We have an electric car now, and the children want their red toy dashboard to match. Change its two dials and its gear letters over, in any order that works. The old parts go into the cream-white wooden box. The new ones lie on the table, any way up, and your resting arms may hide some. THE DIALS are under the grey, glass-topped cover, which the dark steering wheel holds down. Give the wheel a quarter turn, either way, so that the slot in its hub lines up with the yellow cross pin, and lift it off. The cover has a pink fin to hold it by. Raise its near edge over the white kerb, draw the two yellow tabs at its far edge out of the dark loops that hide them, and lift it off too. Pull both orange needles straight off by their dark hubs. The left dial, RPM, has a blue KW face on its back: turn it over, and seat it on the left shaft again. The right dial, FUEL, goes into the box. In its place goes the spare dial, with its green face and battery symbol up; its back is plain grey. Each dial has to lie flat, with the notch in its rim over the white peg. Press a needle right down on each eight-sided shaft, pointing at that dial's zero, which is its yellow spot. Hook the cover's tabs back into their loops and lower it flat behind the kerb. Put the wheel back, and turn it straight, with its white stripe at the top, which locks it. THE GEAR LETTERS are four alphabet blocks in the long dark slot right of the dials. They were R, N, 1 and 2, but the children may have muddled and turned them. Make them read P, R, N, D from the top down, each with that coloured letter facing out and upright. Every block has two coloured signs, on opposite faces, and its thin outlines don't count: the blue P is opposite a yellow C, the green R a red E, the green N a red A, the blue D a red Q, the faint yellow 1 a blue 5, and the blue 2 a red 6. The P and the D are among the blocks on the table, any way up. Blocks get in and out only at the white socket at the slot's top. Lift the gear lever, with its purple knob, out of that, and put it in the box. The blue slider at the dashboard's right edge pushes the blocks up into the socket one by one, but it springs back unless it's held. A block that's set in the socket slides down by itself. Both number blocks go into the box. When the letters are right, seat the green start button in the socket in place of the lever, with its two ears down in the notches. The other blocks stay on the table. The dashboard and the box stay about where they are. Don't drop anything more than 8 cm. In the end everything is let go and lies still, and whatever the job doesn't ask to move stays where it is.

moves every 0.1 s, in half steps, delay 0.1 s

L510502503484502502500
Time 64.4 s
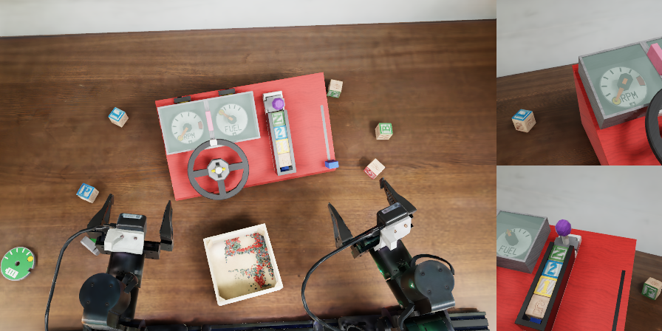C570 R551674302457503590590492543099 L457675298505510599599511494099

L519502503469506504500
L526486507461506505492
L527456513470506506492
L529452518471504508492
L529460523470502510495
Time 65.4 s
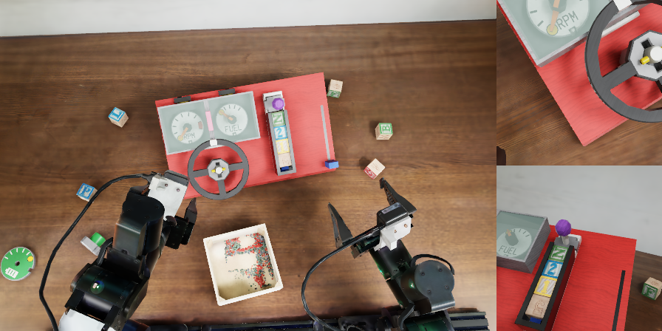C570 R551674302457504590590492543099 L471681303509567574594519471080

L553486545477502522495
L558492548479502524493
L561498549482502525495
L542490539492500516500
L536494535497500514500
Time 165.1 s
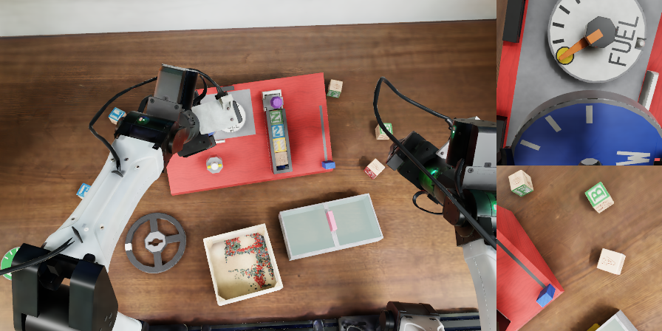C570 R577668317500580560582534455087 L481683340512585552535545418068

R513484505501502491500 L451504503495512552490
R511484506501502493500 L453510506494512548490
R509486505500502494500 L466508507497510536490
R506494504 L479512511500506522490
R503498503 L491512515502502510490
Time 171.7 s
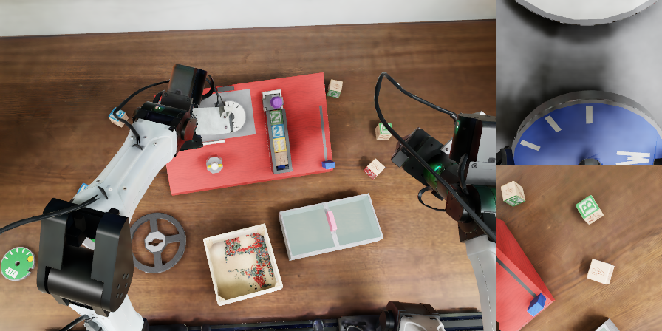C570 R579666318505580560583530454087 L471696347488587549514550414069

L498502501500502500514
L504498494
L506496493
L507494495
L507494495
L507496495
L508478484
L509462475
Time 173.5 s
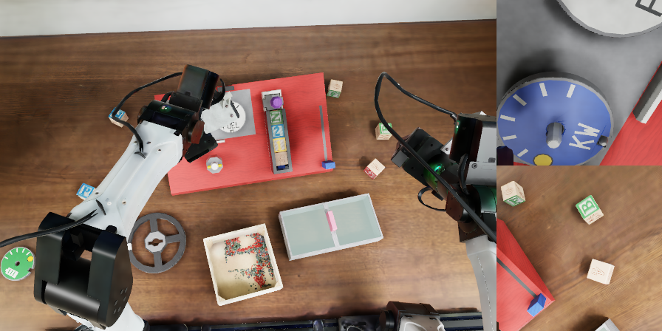C570 R579666318505580560583530454087 L476691340488589543554542427074

L526446515519444468500
L526448517519444468500
L526450517519444468494
L526452517519444468494
L526456517519444468495
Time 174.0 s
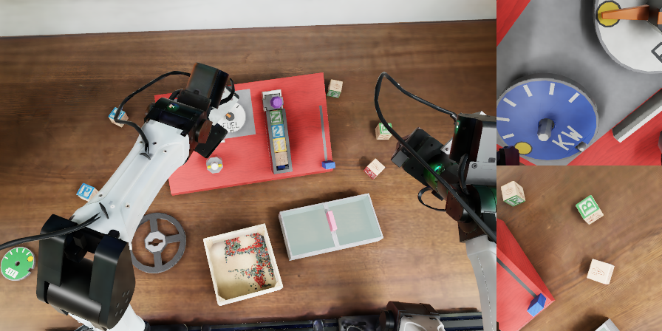C570 R579666318505580560583530454087 L480688340488589543580534451068

L526458517518444469500
L526460515518444469500
L525462518518444469500
L524466516516444470494
L524468516514446471494
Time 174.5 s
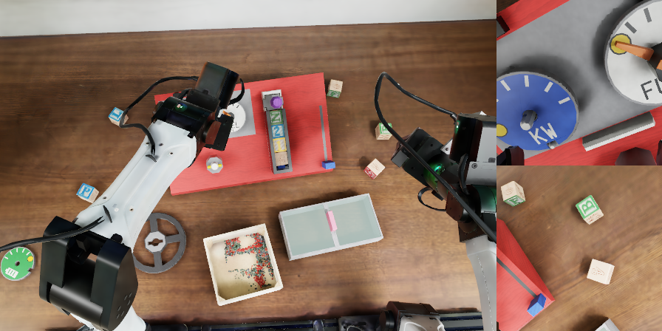C570 R579666318505580560583530454087 L483685340489589545596521482063

L526470517514446471495
L526474517514446471500
L526476515514444471500
L524476516514444471500
L524474516514444471494
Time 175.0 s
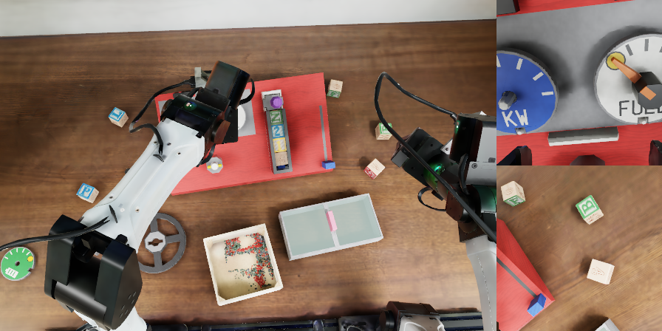C570 R579666318505580560583530454087 L487683341490589545599504513057

L525474518514444471494
L525476518516444470494
L525478518516444470500
L524480516514444471500
L525480518514444471500
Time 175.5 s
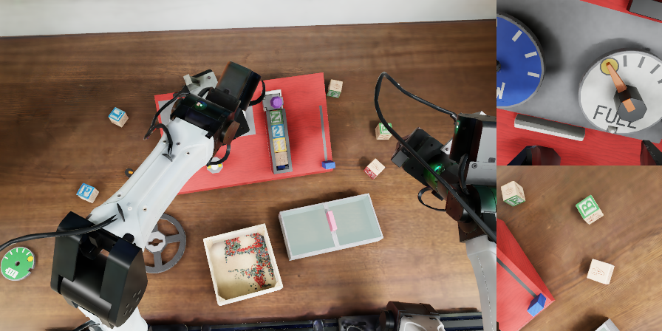C570 R579666318505580560583530454087 L490683341491589545589487544049

L525482518514446471500
L525484520514446471500
L520488522512456478500
L514492524513468484500
L510494524511476489500
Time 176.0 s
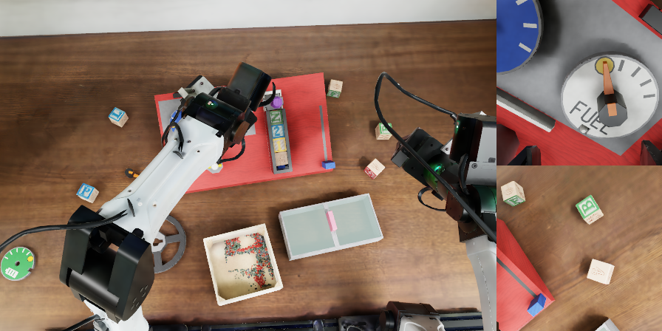C570 R579666318504580560583530454087 L494684342491589545569473567049

L508494525511482491500
L508500525509484494500
L507500523509486496500
L506498519507490497500
L505490517508492499500
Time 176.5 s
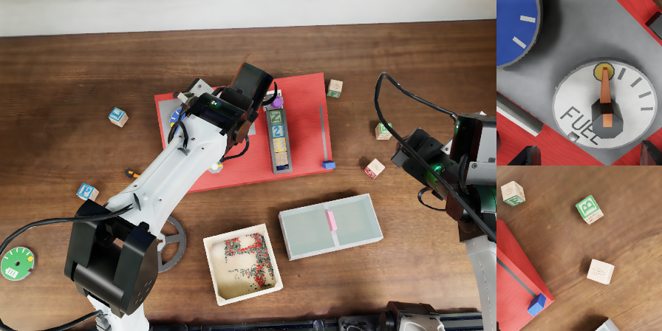C570 R579666318504580560583530454087 L494686344492589546562469572049

L504488516506494500500
L504488516507496501500
L504488516507496501500
L502488516507496501500
L503486514506496500500
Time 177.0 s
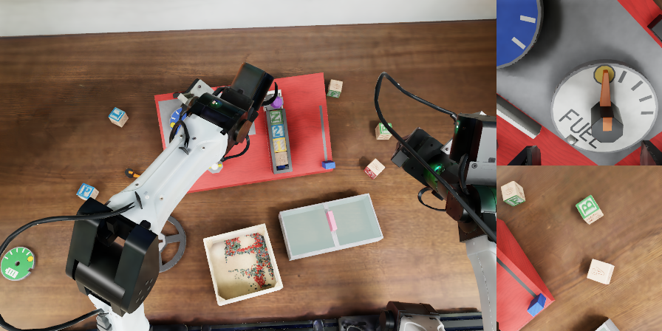C570 R579666318504580560583530454087 L494687344491588546560468573049

L505486511506498500500
L505490507
L503496503
hold
hold
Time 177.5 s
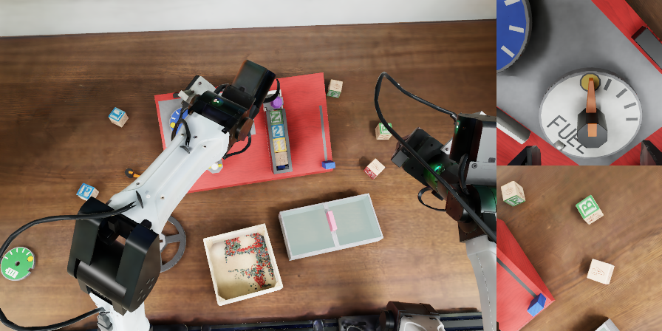C570 R579666318504580560583530454087 L495685346490587548559466573049

hold
L508506499501502497500
L513512499500504496500
L509524501
L502536499496502500500
L498540496492502501500
L494544491490502502500
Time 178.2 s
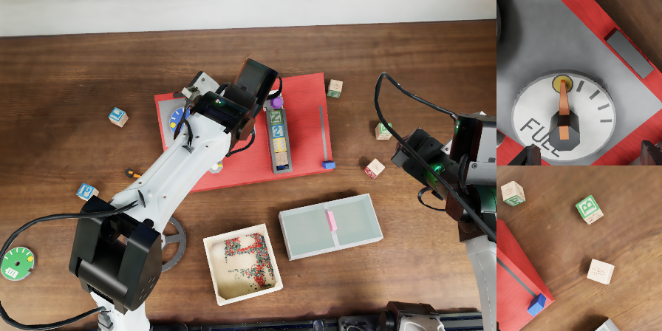C570 R579666318504580560583530454087 L497685349493585553559461571049

L493542492490502502500
L491542493492502501500
L488542492490502502500
L487544490488504503500
L490544491488504503500
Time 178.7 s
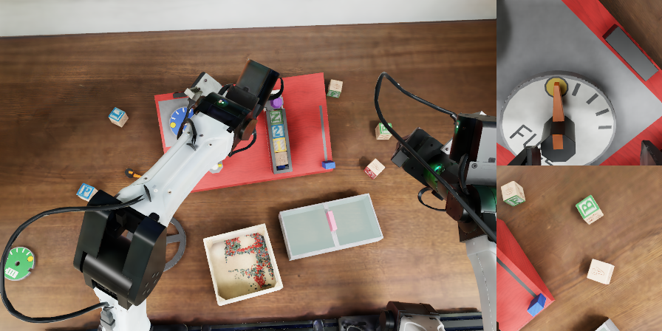C570 R579666318504580560583530454087 L498687350493585553559461571049

L489540489490504502500
L488534487490502502500
L488532486490502502500
L488530486490502502500
L488530486490502502500
L488530486490502502500
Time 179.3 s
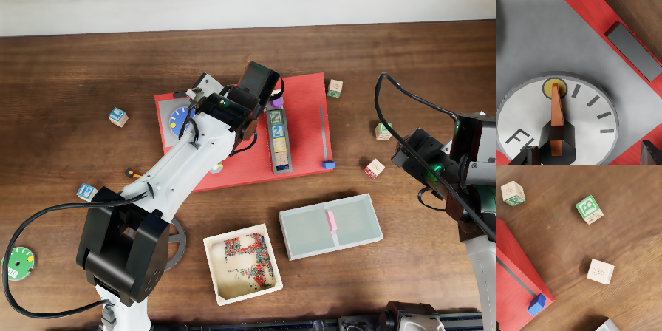C570 R579666318504580560583530454087 L498689351493585553559461571049

L489524489492502501500
L491514493494502500500
L493508499
L497504499
hold
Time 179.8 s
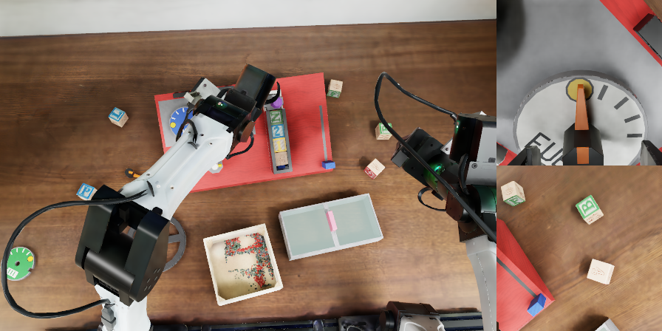C570 R579666318504580560583530454087 L497692349493587549560464572049

hold
hold
L499502498500500500460
L499502498500500500460
L499500498500500500473
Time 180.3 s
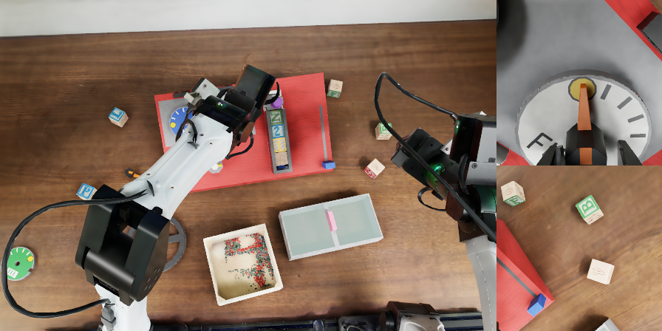C570 R579666318504580560583530454087 L496692349493587549560465572022

L501498502500500500483
L501498502500500500483
L501498502502500499483
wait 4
L500492496
L501484493
L502472484
L504458477
L504458477
L502458484
L501462487
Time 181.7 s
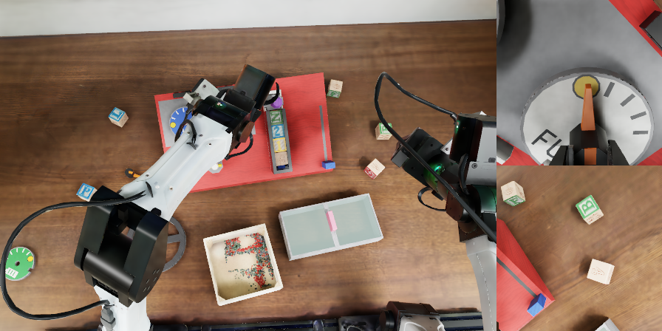C570 R579666318504580560583530454087 L496692348493587549560465572017

L501464487
L501464487
L501464487
L501470491
L504478505506498498490
L505484507
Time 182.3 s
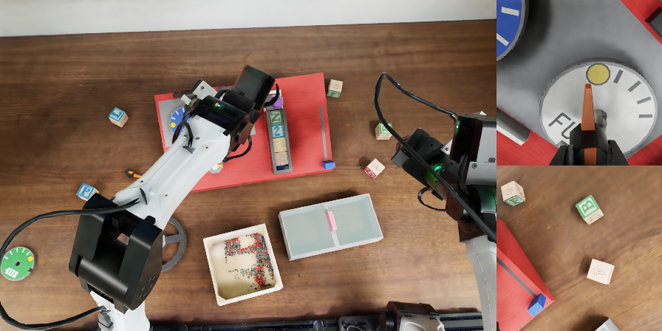C570 R579666318504580560583530454087 L496689345492588547560467572017

L505486507
L505486507
L505486507
L505486507
L502490506
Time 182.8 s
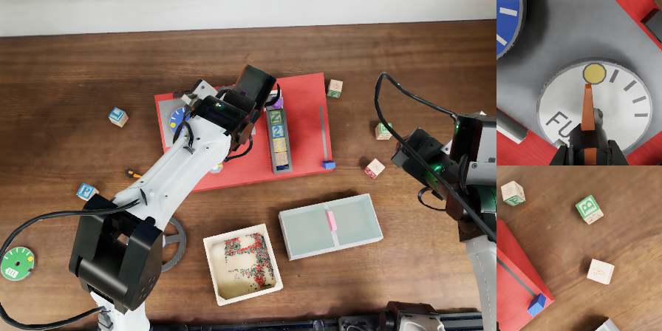C570 R579666318504580560583530454087 L496688346492587548560466572017

L501496502
hold
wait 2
L486480486501488493490
L474458474503476486490
L459454467502464480490
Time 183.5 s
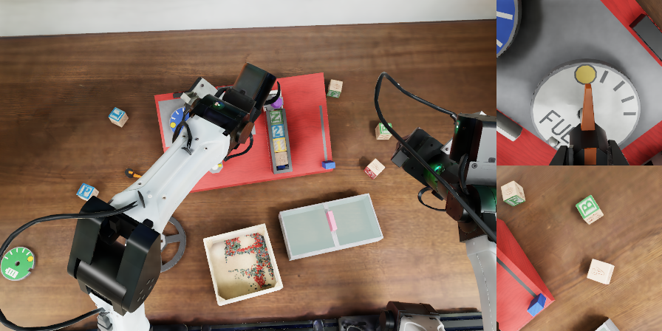C570 R579666318504580560583530454087 L496685345493587549558463573017

L449468471503456475490
L441498472498454475490
L432522471494450474490
L433532473493450473490
L440528475494452470490
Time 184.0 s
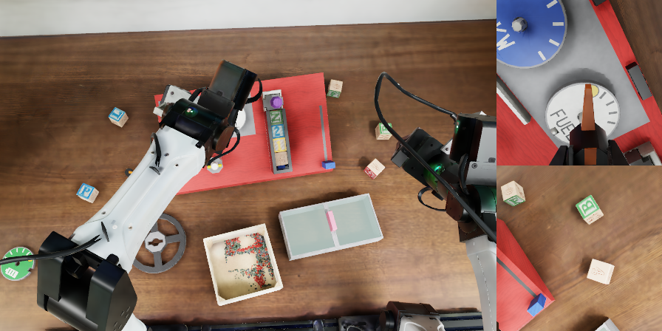C570 R579666318504580560583530454087 L487675341493584554531451581017

L443530478495452467490
L446532479497452467490
L452548487496456469490
L460560492494464474490
L470562495492474480490
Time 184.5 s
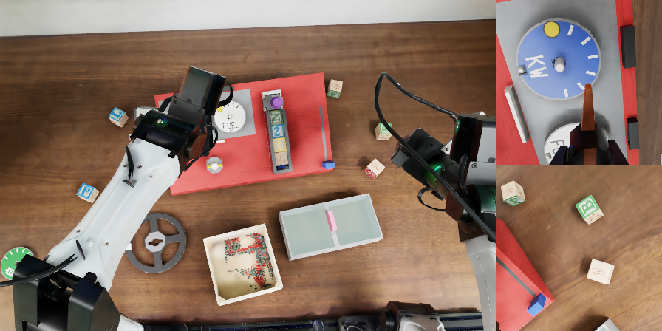C570 R579666318504580560583530454087 L477675339493583556496444583017

L479562496488484487490
L487556499490492491490
L491558499489496494490
L490566497486498497490
L490568497484498498490
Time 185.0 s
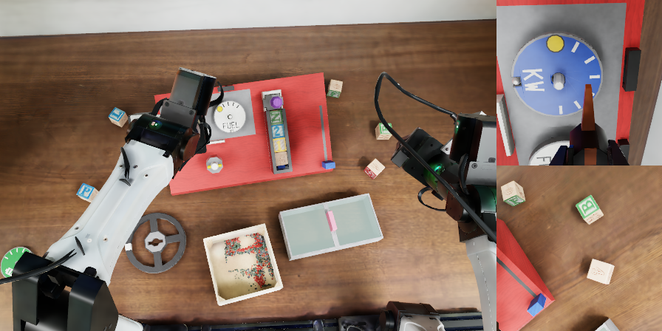C570 R579666318504580560583530454087 L475678341493582557485442580017

L490572497483498500490
L490578497483500500490
L490576496483500500490
L488570492483500500490
L490564491483500500490
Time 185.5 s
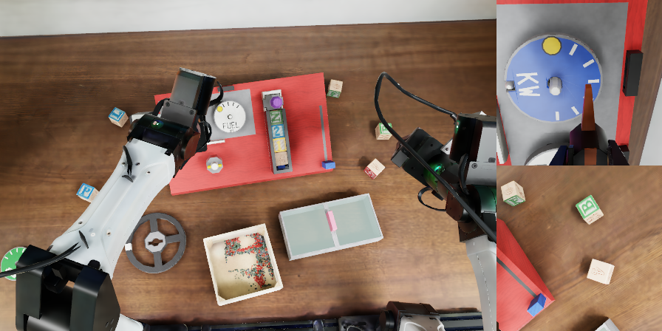C570 R579666318504580560583530454087 L475680343494581558484442580017

L492562490483500500490
L491562489483500500490
L491562489483500500490
L494552490485500500490
L498528494491500499490
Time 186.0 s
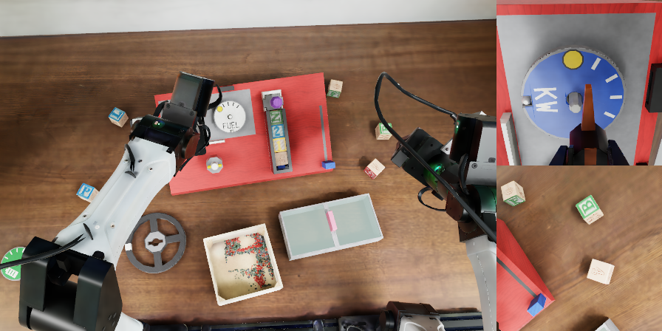C570 R579666318504580560583530454087 L474685342493584554484446583017

L499508498
hold
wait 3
L497504503
L495508509497500503490
L495508509
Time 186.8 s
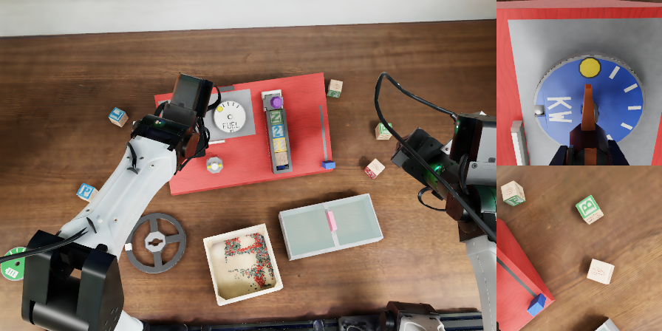C570 R579666318504580560583530454087 L473688342493586551484448584017

L497504510
L498496512
L500494511
L500492511
L502490510
